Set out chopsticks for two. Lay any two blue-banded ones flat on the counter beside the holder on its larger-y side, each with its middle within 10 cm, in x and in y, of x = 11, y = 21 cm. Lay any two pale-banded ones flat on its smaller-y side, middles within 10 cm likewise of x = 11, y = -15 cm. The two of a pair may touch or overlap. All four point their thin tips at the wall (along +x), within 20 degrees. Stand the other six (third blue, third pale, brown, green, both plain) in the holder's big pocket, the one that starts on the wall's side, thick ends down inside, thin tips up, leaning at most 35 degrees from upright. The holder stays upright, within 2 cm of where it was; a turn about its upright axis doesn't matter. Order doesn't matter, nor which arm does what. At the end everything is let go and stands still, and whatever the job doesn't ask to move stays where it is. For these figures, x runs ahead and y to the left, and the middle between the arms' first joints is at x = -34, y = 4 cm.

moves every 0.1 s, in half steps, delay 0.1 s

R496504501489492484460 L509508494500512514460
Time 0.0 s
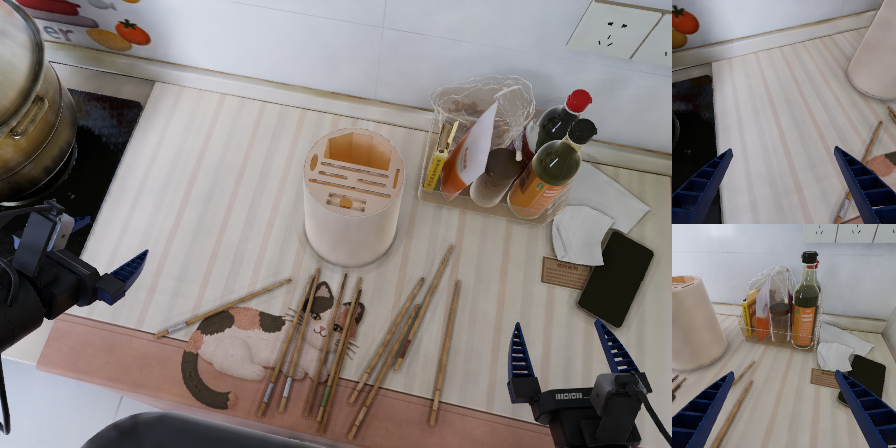C568 R573677285495528596600500505102e537660166 L420681317539560570588498452102e397669212

R494508499480482467460 L520514489499524529460
R486506500474468452460e597468484 L534520482497540545460e421464525
R484512501466460441460e617462495 L541524481499552555460e402452543
R480516499465452437460 L542530475499558555461
R480512501470450440475 L544530474499560553478
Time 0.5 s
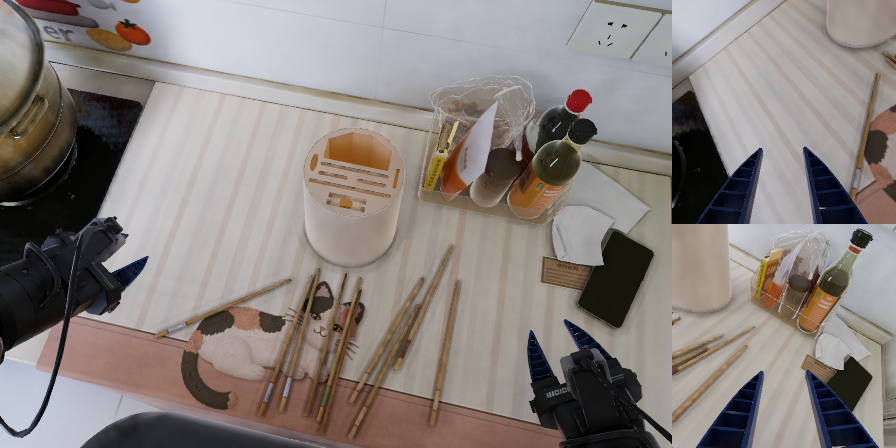C568 R571681284490552585589467531035e554655165 L427686314536574557564525428033e384663219

R480516501472446442491 L545526478498562551493e432444590
R476516502474442443500 L545524478500564549500e436434604
R476520500477438445500 L541528477500566549500
R474524500479434449500 L541528477500566547500
R471530499484434452500 L543524481501568542500e496450610
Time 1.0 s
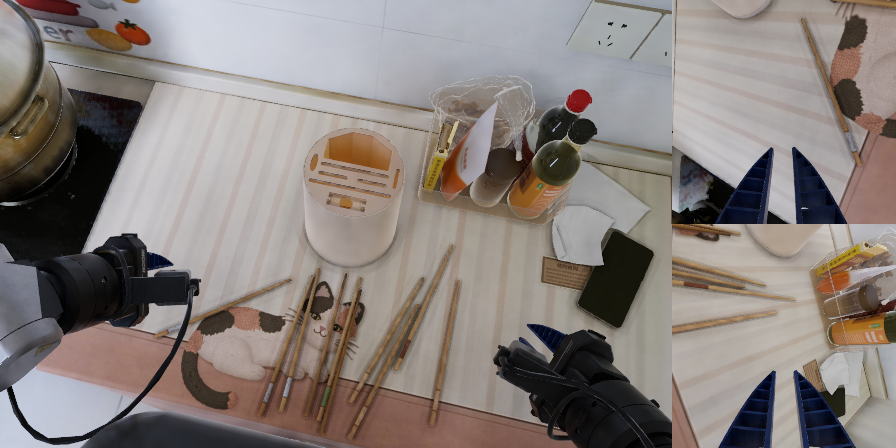C568 R566686283486577562535446576018e579645176 L438694307526589538499540408019e372651242

R469534497488432453500e562444555 L544524483500570538500e503436615
R463540496491432455500e552448556 L539524481502570538500
R461544496492430453500 L541522481504570536500
R457546499490432453500 L549522476503572532500e546456592
R456544501488432453500 L552522473503572530500e555458588
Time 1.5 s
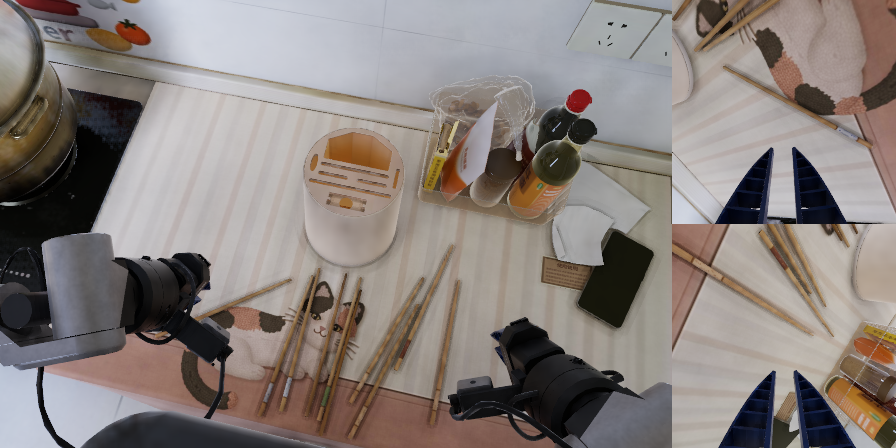C568 R558696282490589545461455580018e592635191 L450700301515595526433529432019e377640267

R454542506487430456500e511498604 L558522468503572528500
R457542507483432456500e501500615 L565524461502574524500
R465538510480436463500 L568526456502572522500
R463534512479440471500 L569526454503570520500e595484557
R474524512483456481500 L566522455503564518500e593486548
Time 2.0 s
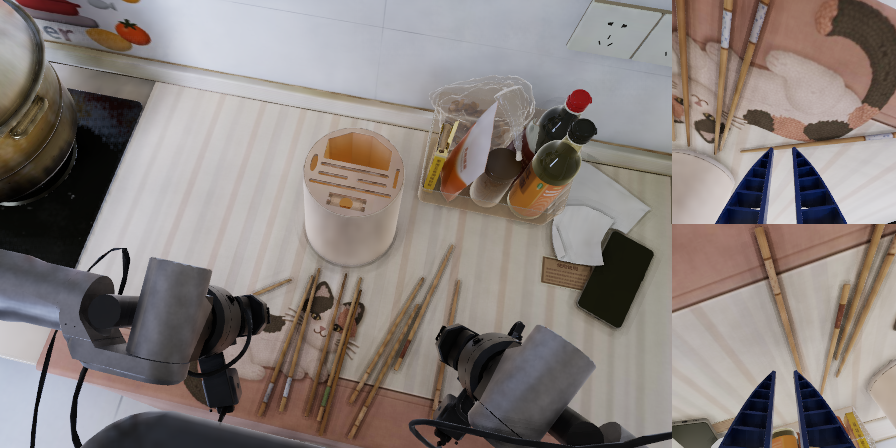C568 R548707283502596528410490542018e592636216 L466707291509597521401511490019e395635285

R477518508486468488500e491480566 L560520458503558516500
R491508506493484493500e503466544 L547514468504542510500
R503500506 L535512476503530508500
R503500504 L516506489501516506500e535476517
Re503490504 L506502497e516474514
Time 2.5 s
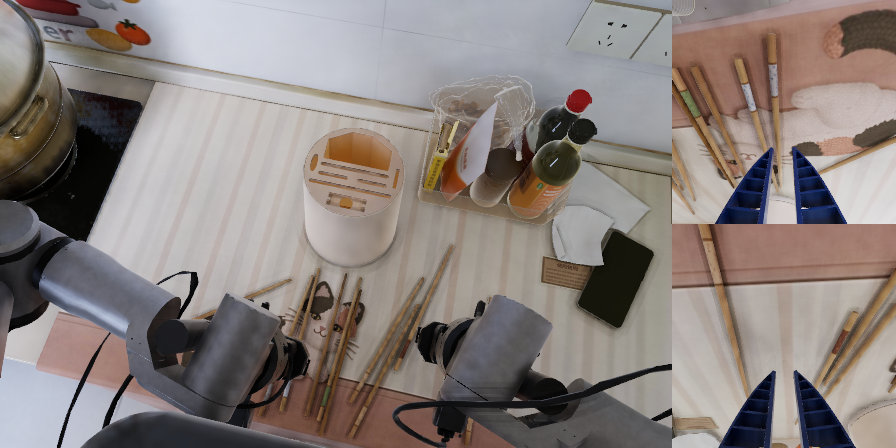C568 R545710284505598520403500525018e590634228 L478711282507598519405501530019e412635292

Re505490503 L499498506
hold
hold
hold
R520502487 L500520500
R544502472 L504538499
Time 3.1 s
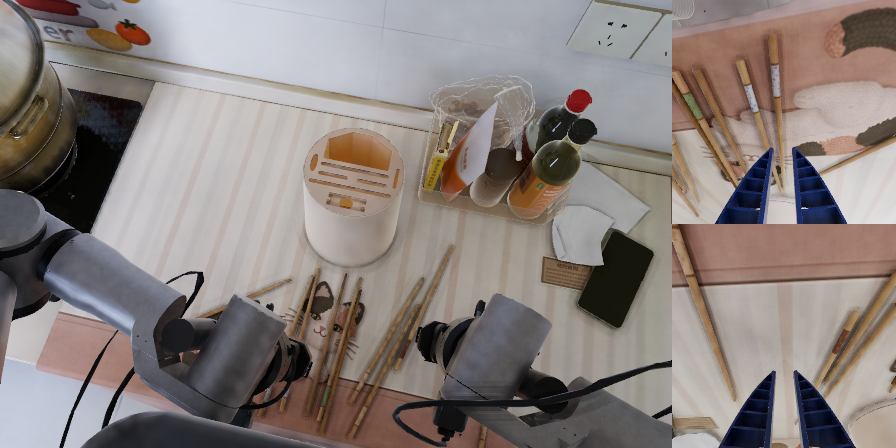C568 R546710284505598521403500524018e592631226 L479712283506598520405500531019e415632293

R557504464 L503540495
R555504467e532440458 L501532496e516482510
R555504465e528436459 L499520496e519468515
R559504464 L498508502
R540518471 L502506500
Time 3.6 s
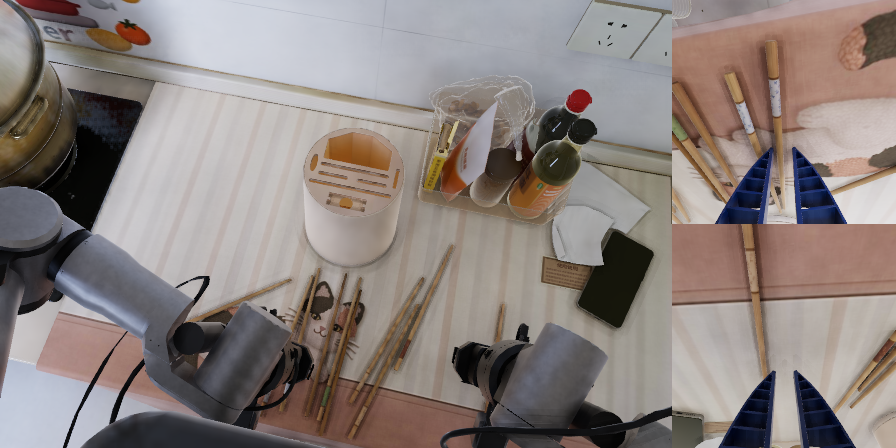C568 R558711277505598521403499524018e598621218 L479719282506598520405500531019e417631294

R523530482 L502506498e513478508
R507534491 L502504498e516472512
R501532494 L502504500
R497520496 L500506498
R499514496 L500504498
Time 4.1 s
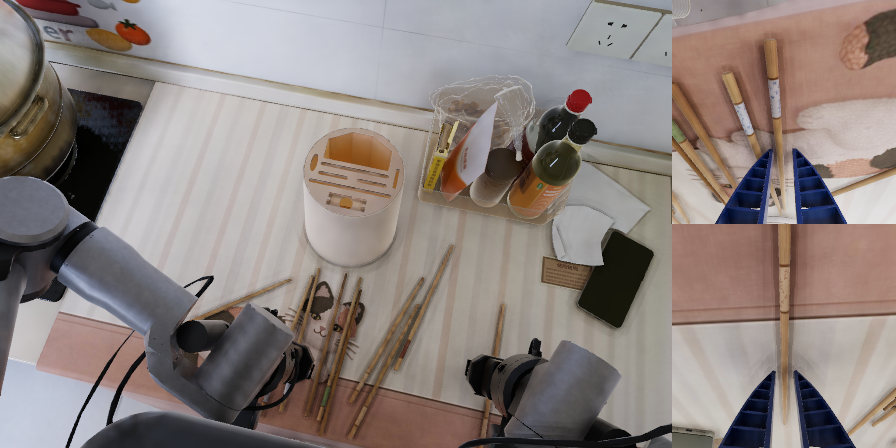C568 R563717274505598521403500525018e598621214 L479719282506598520405500531019e420626295

R500508498 L500504498e511482506
R497508496 L500504498e513478506
R497506496 L500504498
R497506496 L500504498
R500504498 L500504498
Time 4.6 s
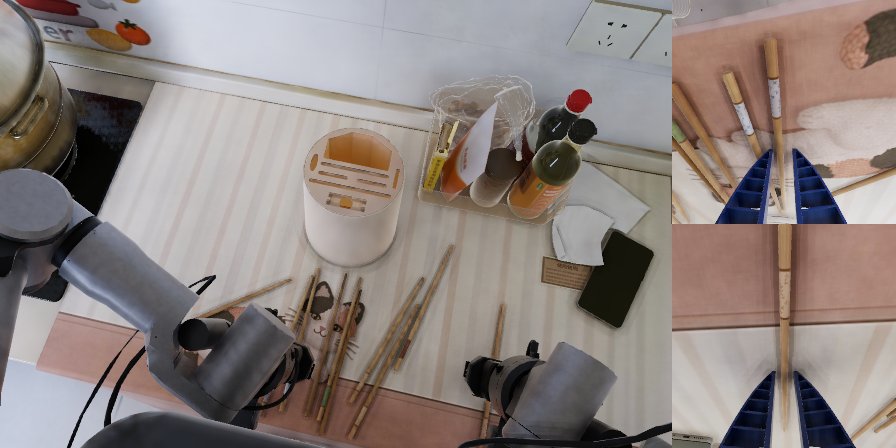C568 R562719274505598521403500525018e598622214 L479719282506598520405500531019e421624296

L500504498
L500504498
L500504498
L500504498
L500504498
L500504498
L500504498
R500500500500500500482 L500502498500500500482
R500498500500500500482 L500500498500500500482
R502498500500500500494 L501500496500502498494
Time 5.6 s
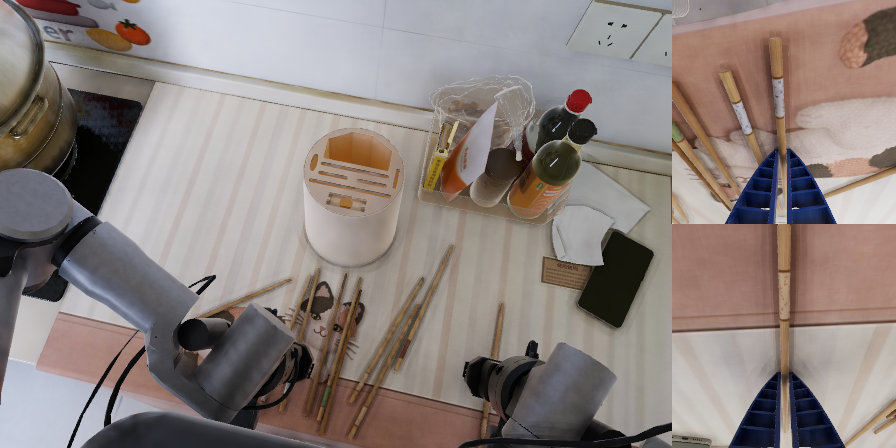C568 R562719274505598521403500525007e598622214 L479719283506598520405499531007e421624296

R502498500500500500494 L501500496500502498495
R499476504500500500494 L498476502500500500495e501472506
R497452509 L495452509e495450509
R490444552504496499494 L484446551500494500495
R483450584504492499494 L472454586500488498495
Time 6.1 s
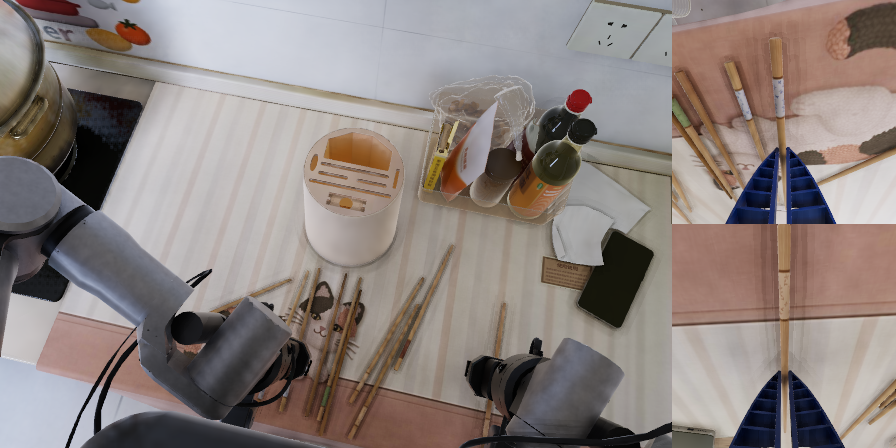C568 R562713276505598519403500524007e597621218 L477712285506598519405500530007e418617297

R472468614504494501494 L460474614502484498495
R472486624504496499494 L457492619502486500495
R469500617 L453498621502490500495
R472510602 L453498619502492500495
R481528568 L453506611500494500495
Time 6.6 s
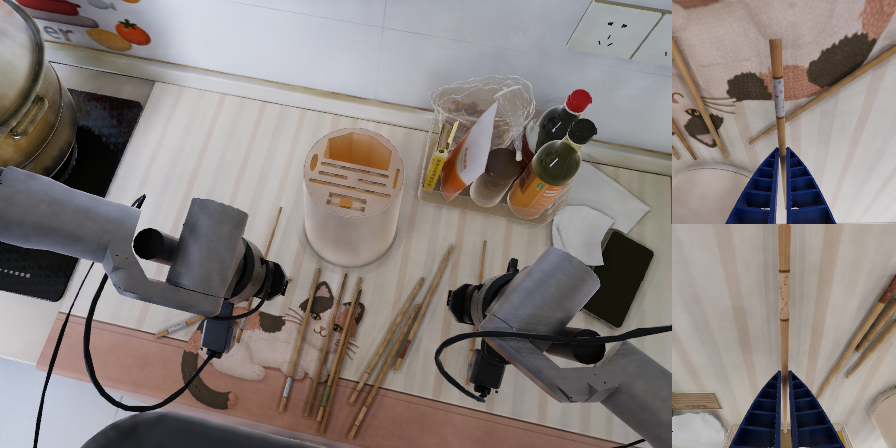C568 R556710301504598521402500520007e591627232 L467709312505598520403500522007e407610296

R487542543e472514537 L460514600e481520493
R495542519e483506521 L467532572e491534495
R500528510 L477546546
R501514504500500500514 L493546519
R498504500500500502511 L497536505
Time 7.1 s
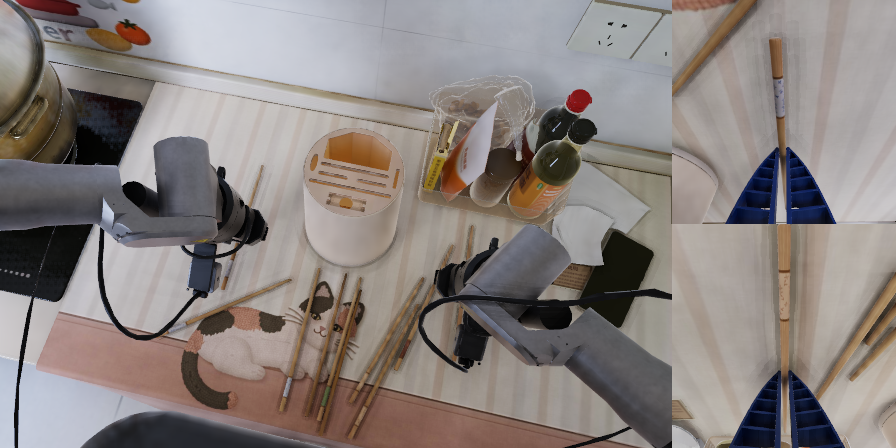C568 R554719308504598521402500520008e585630241 L459716332505598520402500520007e403614295

R497466507498502500508 L502520498500500500514
R496432515496506501500 L500508498500500500512
R486438563492520503500 L507478491500500500508
R479470593485534507500e423480600 L510454484
R472490586489532506500e422482590 L535446454
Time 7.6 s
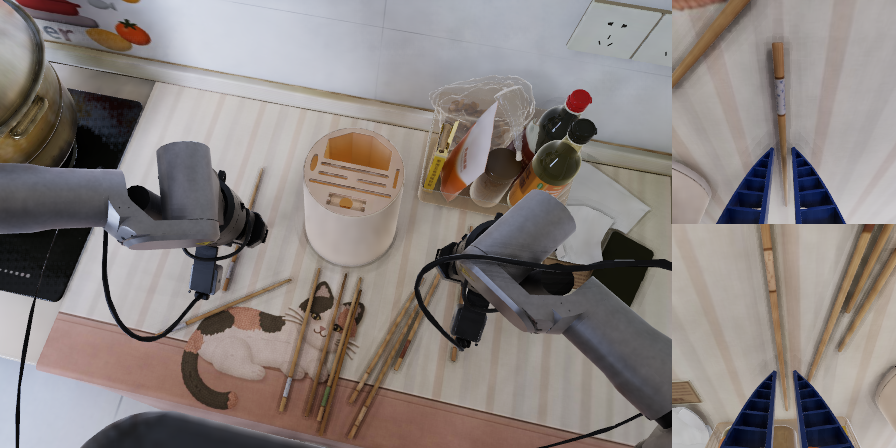C568 R552711314504599513405500531017e582628247 L459716332504598520402500519017e405615295

R489496569494526501500 L552454423
R493500532496514501500 L565476402
R498498511 L569494400e538524508
L568504394500506500500e548536508
Re503478506 L567508392498506500500
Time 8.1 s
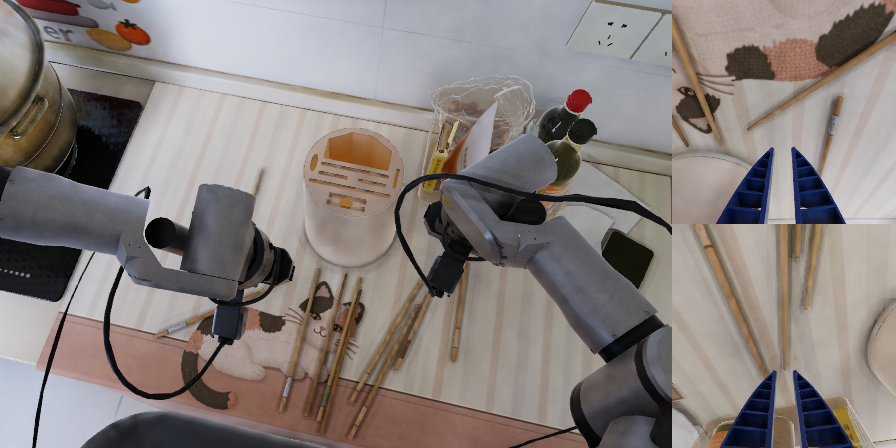C568 R549711325504600508410500545017e570626259 L474709309504598521402500518017e411614296

Re503474508 L559506405498506500500
R507494507 L553504418500506498500
L541504439
L530504450e549492502
L514502475e531484503
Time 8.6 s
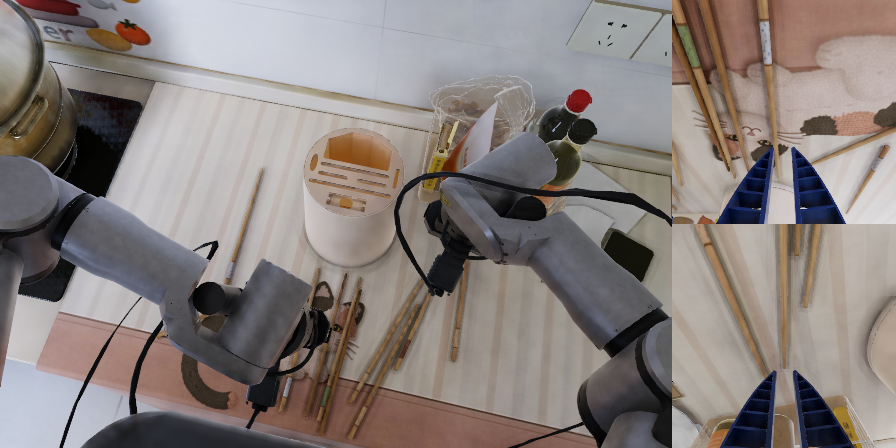C568 R549710325504600508410500545017e570623260 L485711291505598520402501520017e423619297

Re505484503 L505498493
Re504486501
R504498501
hold
hold
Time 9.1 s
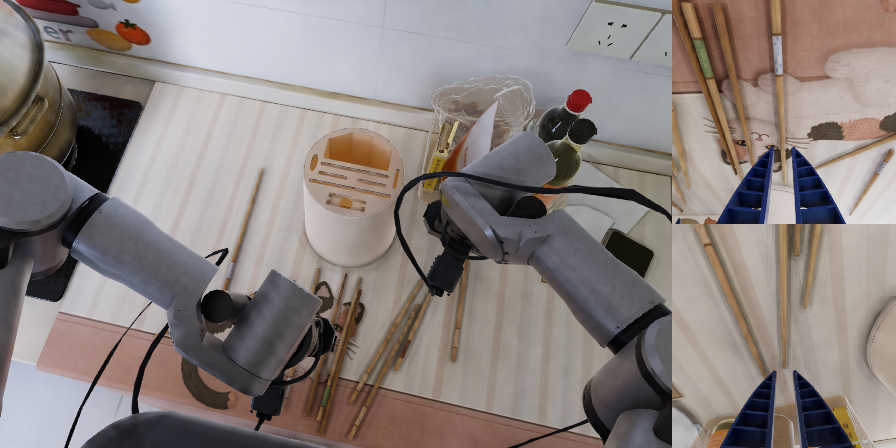C568 R549710325504600508410500544017e570622260 L486711290505598520402500521017e426617297

hold
hold
hold
hold
R500520498 L502520498
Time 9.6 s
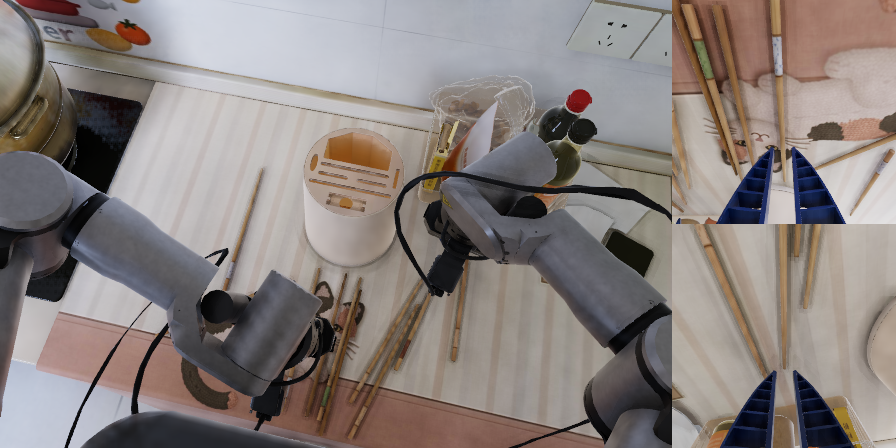C568 R549710325504600508411500545017e570622260 L486711289505598520402500521017e426618297

R497540496 L504540497
R499546492 L502542498
R499538492 L500534500e512510498
R499524496 L500522502e510500498
R499516496 L499512504
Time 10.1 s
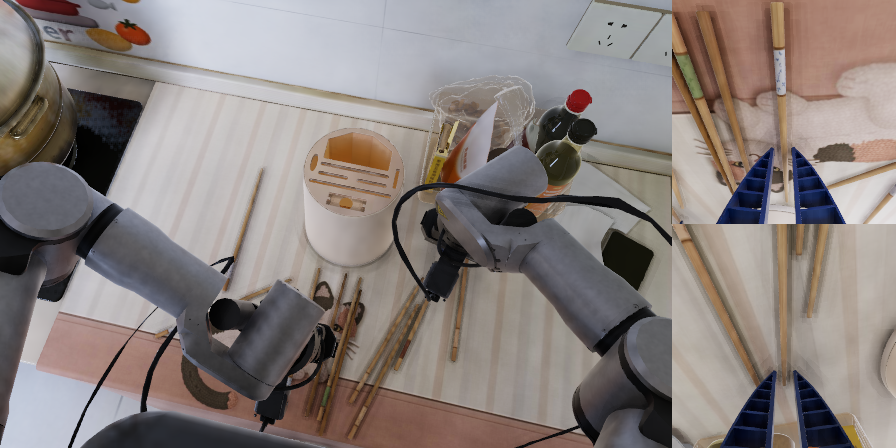C568 R549718325504600508411499545017e569625260 L487718288505598520402500522017e428621297

R500508498500500500483 L501504504500500500483
R500506498500500500483 L500502502500500500483
R500504498500500500494 L500500502500500500495
R499502496 L500500502500500500495
R497470496502498500500e514472500 L498472502500498500495
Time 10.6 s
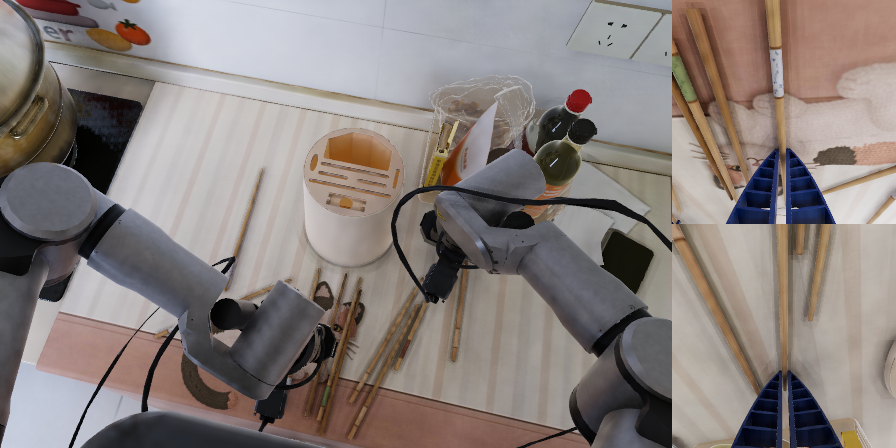C568 R549719325504600509411499545005e569625260 L487719289505598520403500522006e428620297

R500436498502496498500e524454498 L495444505
R498392511513486494496 L468440538502492500495
R487370510521480492496 L436452567502486500495
R482362511529470491496 L425476598502488500495
R478364514533464491496 L429492611
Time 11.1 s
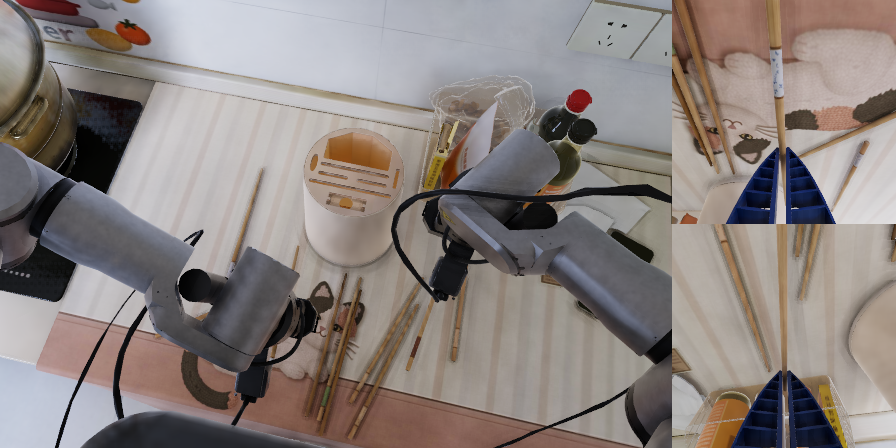C568 R547697325506598519406499535005e577613257 L478709298503598520402500517006e419612298

R476372512537462492496 L429502623502498500495
R474374514541460493496 L429506623500500500495
R472378513542458497496 L432514617500500500495
R472380513543458501496 L437520610
R472380513543460505496 L449534583500498500495
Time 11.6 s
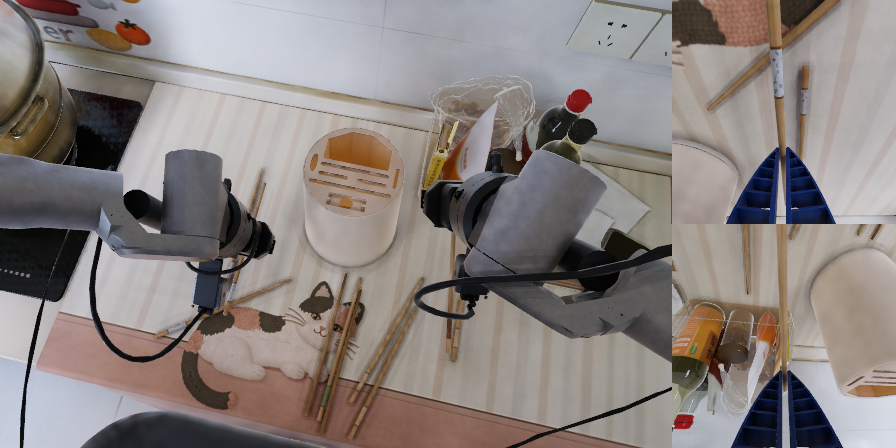C568 R540662330495582557400498495005e589599243 L460711330504598520402500520006e404610295

R471382511542462507496 L460542565e495540497
R468382515542464509496 L477544532500500500495e502540498
R466382518540468512496 L492536513
R463382522541472514496 L500520502500500500514
R458382527541474516496 L498508500500500502512
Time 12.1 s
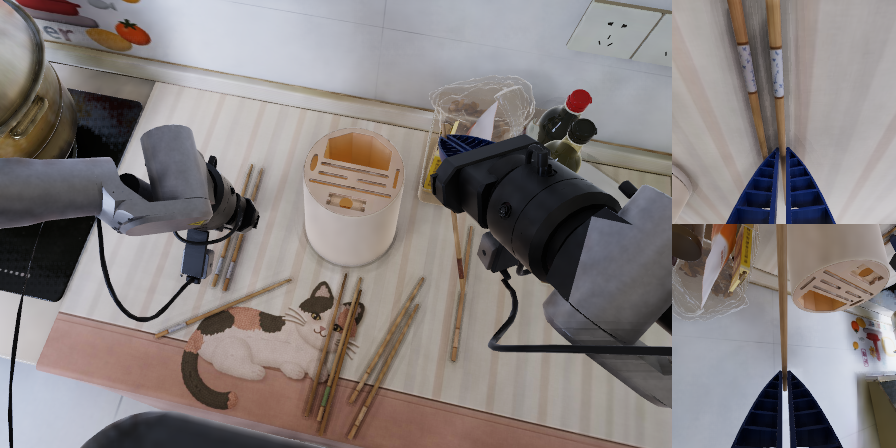C568 R530631334466554577408497462005e596594229 L455719339504598521402500520009e404614295

R453396534544476521496e505528495 L511472492500500500508
R448406541547476527496e504554513 L520444485
R448442541543478529496 L561440462504504497500
R452460542541480530496 L593452436506506499500
R465486532531486525496 L615476420504510499500
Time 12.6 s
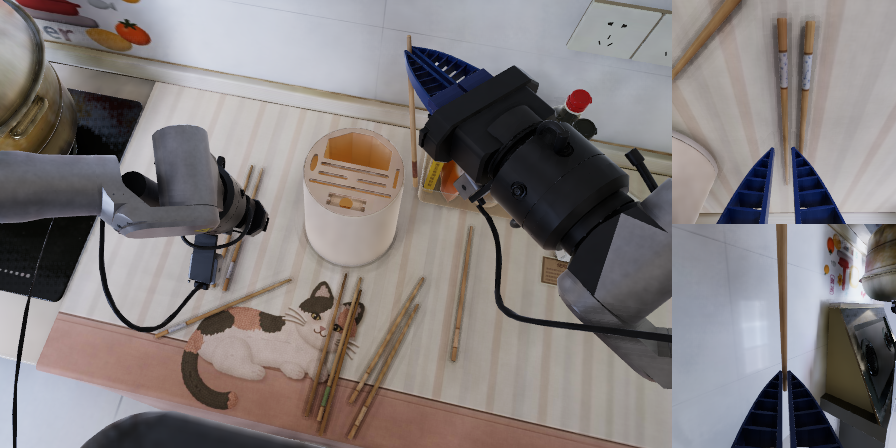C568 R517610343443513581418499443005e596603230 L463710332504598522402500519017e406612295

R478494528522492521496 L619490422504510499500e569530511
R490498516510496513496 L620502430504508499500e584544506
R499500506 L629506434501508496500
L620508456502506498500
L613508475
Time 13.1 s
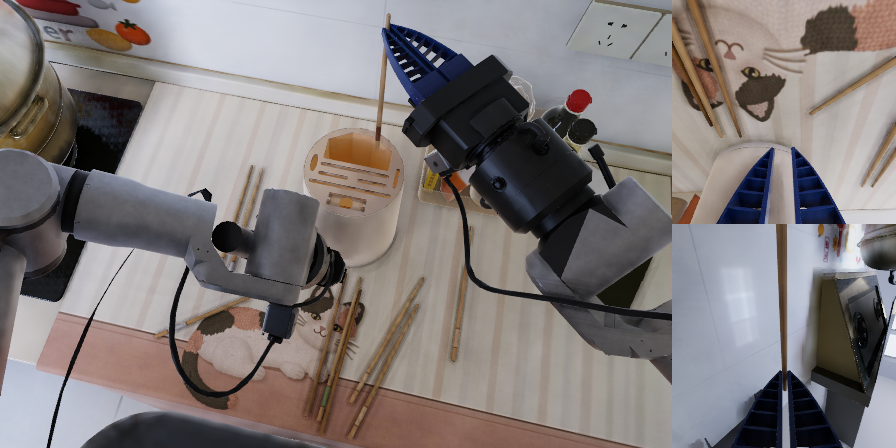C568 R513608348438496578422498438005e593618235 L496709313507597524404500527017e428618297

L587508490
L566506493
L531502501
L510498500
L499498504
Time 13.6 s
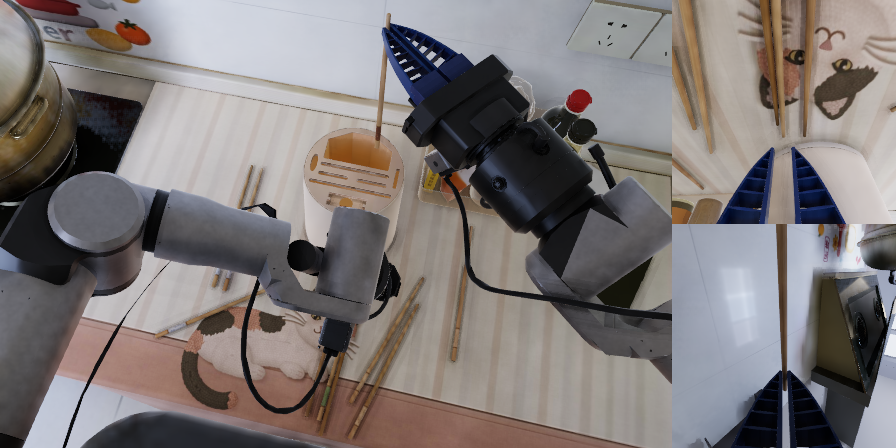C568 R513608348438496578422498438005e593619235 L510711311507597524404500527017e443621294

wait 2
R500536498 L500520502
R501570496 L502540500
R503612495 L501544494
R504626497 L499536496
R504632497 L500524498
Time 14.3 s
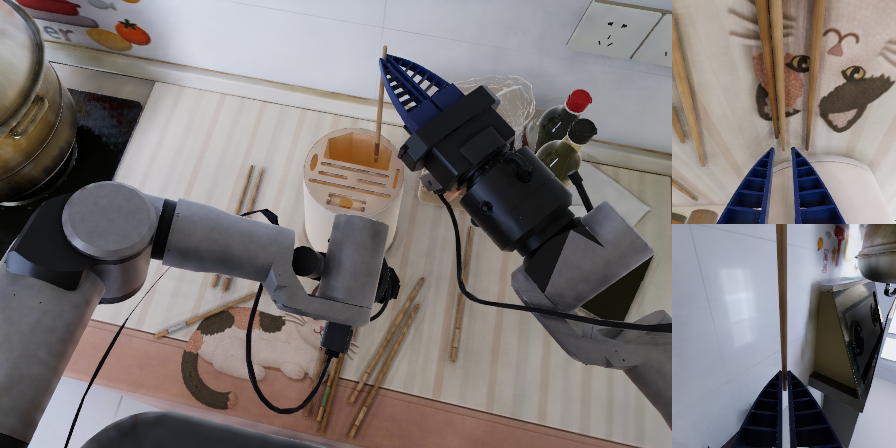C568 R513623347438495578422499438005e591627233 L511717312507597525404500527017e444624293

R503628495 L500516498
R503598495 L502508498500502500484
R501574496 L500504498500502500484
R500536498498500500514 L500502498500500500495
R500518498498500500513
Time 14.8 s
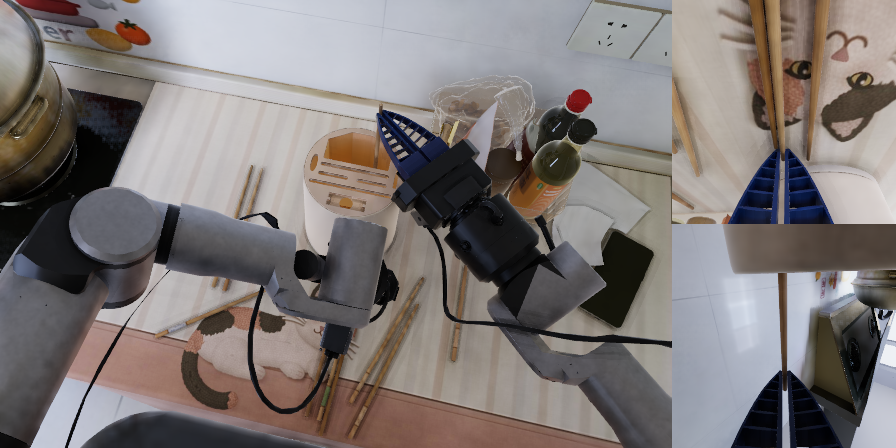C568 R514646346438495578422498438006e587638230 L511719312507597525404500527004e445625293

R516508477493500495510 L500472498502502500500
R535514454486502490500 L500440498502504500500
R551536441468506477500 L502400502510512496497
R552552437452508469500 L500376502517518493497
R543558442448510466500 L500370500522528488497
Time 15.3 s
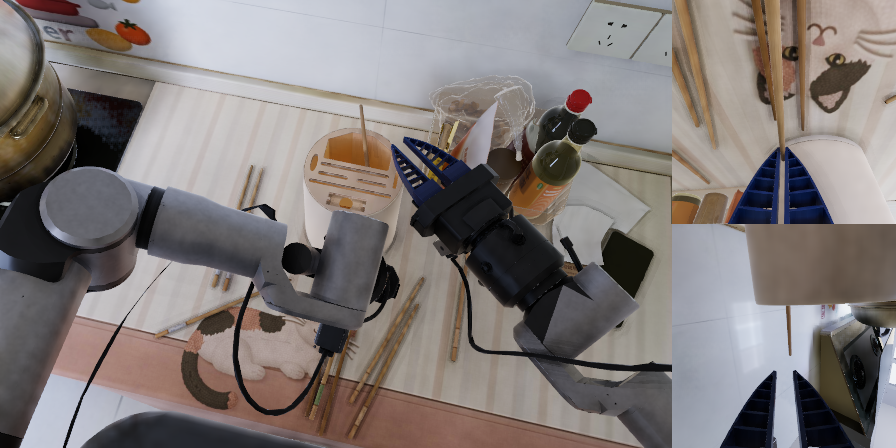C568 R522652337441516579419495441017e593629224 L510705311510595528405500532004e441617295

R535562452445512464500 L500372500526534486497
R529566457446514466500 L496378499528538483497
R530564461450516468500 L497380496529540481497
R526574461452522469500 L496384501529540477497
R522580462455528473500e478506560 L496384503528542473497
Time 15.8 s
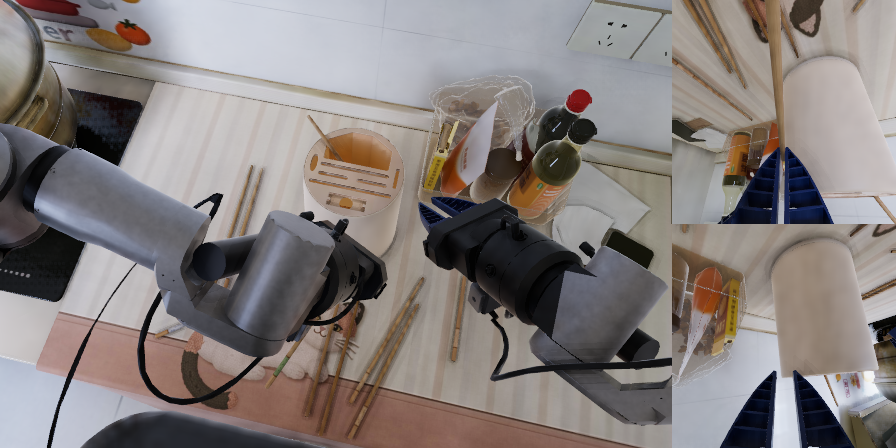C568 R532671326465567565410494458017e597607228 L510674310535583543421501562004e423600297

R510584462458536481500 L490384514528538471497
R505584467463544484500 L489384522525532469497
R497580470464548490500 L485386535523528466497
R495574472465550496500 L485386545521524466497e393498451
R498568476465554500500 L481390558519518466497e415502453
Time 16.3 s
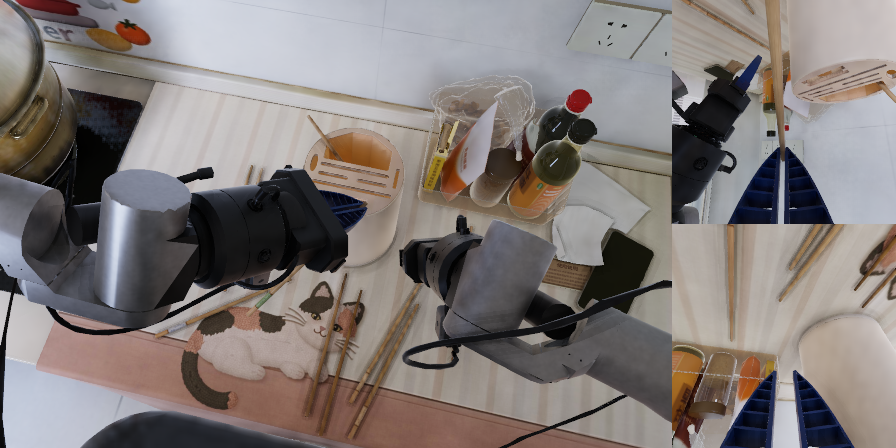C568 R536694316500592539400499503017e586615246 L508641316572555542449502586004e394593289

R496568476464556504500 L483390568517514465497
R497560480469552507500 L480398576516512463497
R499554484473548508500 L481402580516510461497
R500540488481536507500e474500525 L479420584517508455497
R500532490485526507500e481488519 L483428582520510450497
